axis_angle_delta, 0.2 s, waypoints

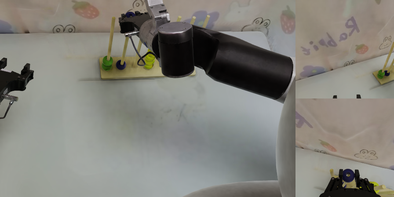R 559 83 220, 79 17 -59, 25 -97 6, 26. L 443 338 182, 84 -23 -50, -26 -97 0, 42. Camera 0 204 860, 47 -19 -86, -9 -98 16

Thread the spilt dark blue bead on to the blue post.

right position: 0.0 0.0 -1.5; rotation: 0.79 0.06 -0.61 5.5; gripper: 2.4
left position: 0.1 0.0 0.0; rotation: 0.06 0.06 1.00 0.5; gripper: 4.3
